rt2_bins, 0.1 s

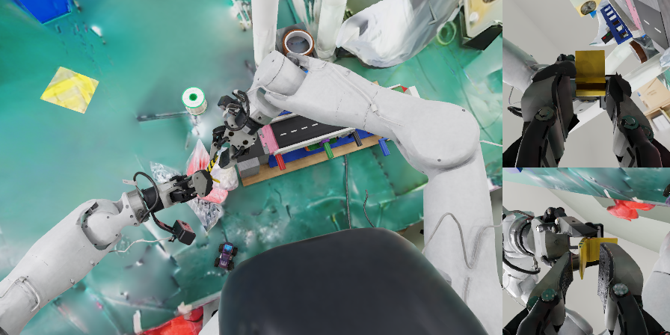R 408 55 240, -36 72 -59, -52 -68 -52, 22. L 373 92 228, 19 -96 -20, 50 27 -82, 24. Camera 193 25 1044, 21 -5 -98, -25 -97 0

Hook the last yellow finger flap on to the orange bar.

0 127 130 127 128 128 128 209 128 128 128 128 128 128 255
